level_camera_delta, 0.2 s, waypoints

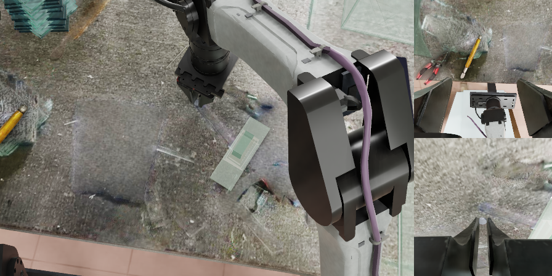R 38 668 341, 7 98 16, 88 1 -47, 10. L -240 402 303, 4 90 43, 99 1 -11, 87. Camera 699, 7 93 37, 100 -8 0

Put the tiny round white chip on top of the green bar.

R516441482499500499490 L500500500500500500501
